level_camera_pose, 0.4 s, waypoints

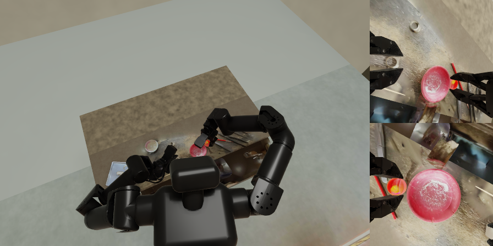R 130 1237 557, 0 100 0, -81 0 59, 34. L -49 1227 450, 41 75 51, 78 0 -62, 24. Camera 1254, -1 87 49, 100 1 0
R533809389500600500419500559034 L488807362541575551578500438024

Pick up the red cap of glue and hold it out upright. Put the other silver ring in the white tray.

R532801390500600500420500560000 L473798362537574556583500445000
